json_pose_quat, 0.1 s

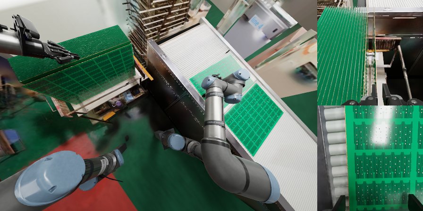R 282 -702 12, 1 -4 -100, 25 -97 4, 88. L 657 132 209, 20 -69 -69, -95 -30 2, 12. Camera 182 -100 674, 18 -23 -96, -32 -93 16
{"right": {"position": [0.282, -0.702, 0.012], "rotation": [0.019, 0.992, 0.126, 0.005], "gripper": 0.088}, "left": {"position": [0.657, 0.132, 0.209], "rotation": [0.239, 0.744, -0.543, 0.309], "gripper": 0.012}}

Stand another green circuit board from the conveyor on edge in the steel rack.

{"right": {"position": [0.282, -0.702, 0.007], "rotation": [0.017, 0.992, 0.127, 0.003], "gripper": 0.087}, "left": {"rotation": [0.239, 0.743, -0.543, 0.309]}}
